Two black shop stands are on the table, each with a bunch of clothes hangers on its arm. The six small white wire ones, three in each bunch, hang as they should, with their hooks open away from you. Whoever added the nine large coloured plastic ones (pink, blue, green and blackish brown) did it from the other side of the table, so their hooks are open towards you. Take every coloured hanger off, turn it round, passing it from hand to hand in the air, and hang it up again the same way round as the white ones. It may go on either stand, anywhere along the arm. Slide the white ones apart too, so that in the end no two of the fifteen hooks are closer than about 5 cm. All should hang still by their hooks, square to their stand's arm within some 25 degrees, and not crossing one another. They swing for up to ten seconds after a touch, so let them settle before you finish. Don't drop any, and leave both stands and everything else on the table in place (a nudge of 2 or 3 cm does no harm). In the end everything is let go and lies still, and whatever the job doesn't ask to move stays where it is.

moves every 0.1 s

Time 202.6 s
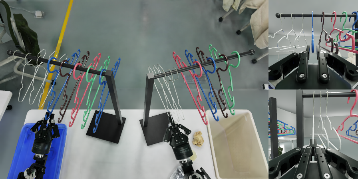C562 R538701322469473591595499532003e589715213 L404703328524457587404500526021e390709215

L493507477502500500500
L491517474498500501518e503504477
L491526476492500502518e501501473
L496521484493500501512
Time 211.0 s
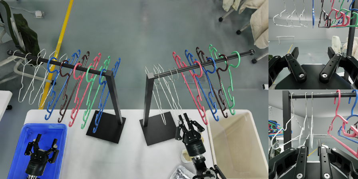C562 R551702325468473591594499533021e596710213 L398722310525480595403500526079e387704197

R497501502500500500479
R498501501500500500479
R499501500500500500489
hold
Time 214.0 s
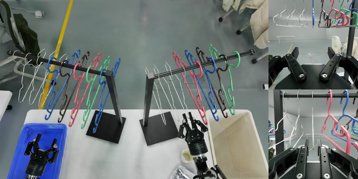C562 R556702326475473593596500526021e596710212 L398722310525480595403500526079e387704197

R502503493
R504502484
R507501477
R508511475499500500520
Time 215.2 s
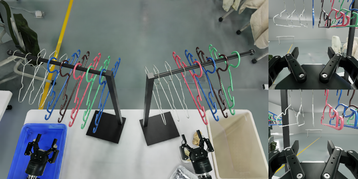C562 R561715310474479594596500527073e598707198 L398722310525480595403500526079e387704197

R502508495499500500511
R502507496
R501506496
R501506497499500500500
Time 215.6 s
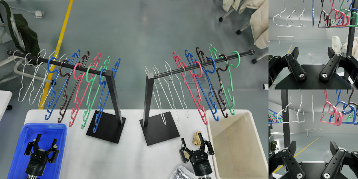C562 R561718308474480594596500527079e598707197 L398722310525480595403500526079e387704197

R501505497
R502505497499500499500
R501504498
R500502499
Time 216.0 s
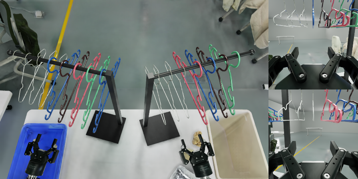C562 R562719307474481595596500527079e598706196 L398722310525480595403500526079e387704197

hold
hold
hold
hold
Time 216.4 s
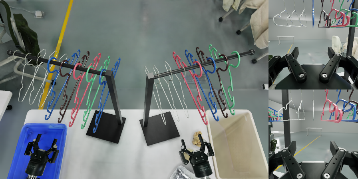C562 R562719307474481595596500527079e598706196 L398722310525480595403500526079e387704197

hold
hold
hold
hold
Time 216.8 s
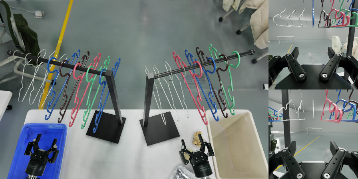C562 R562719307474481595596500527079e598706196 L398722310525480595403500526079e387704197

hold
hold
hold
hold
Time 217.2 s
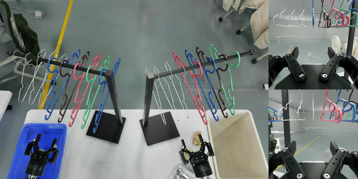C562 R562719307474481595596500527079e598706196 L398722310525480595403500526079e387704197

done
